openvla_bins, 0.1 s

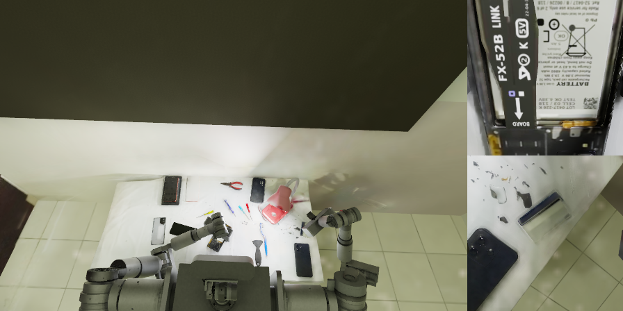R 388 337 1279, -3 28 96, 79 -58 20, 80. L -78 448 1415, -1 56 83, 88 40 -26, 80. Camera 1435, 2 -57 -82

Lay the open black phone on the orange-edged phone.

128 128 128 128 128 128 255 128 128 128 128 128 128 235
